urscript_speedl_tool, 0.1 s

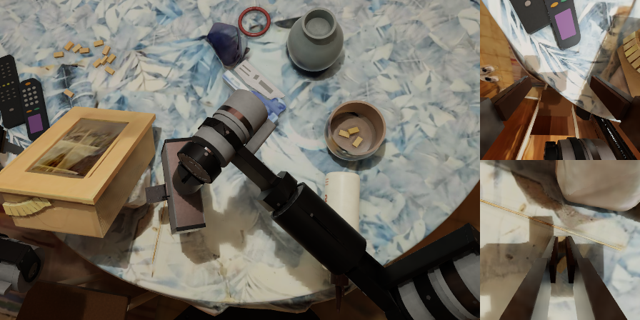R -192 727 68, -35 93 -6, -17 0 99, 8. L -504 648 152, 1 100 -2, 100 -1 -6, 74. Camera 743, -9 98 19, 100 9 0

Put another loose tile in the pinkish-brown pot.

speedl(in_tool([-0.022, 0.003, -0.106, 0.00, 0.00, 0.00]), a=5) # right
rq_move(255) # right
speedl(in_tool([0.000, 0.000, 0.000, 0.00, 0.00, 0.00]), a=5) # left
rq_move(0) # left
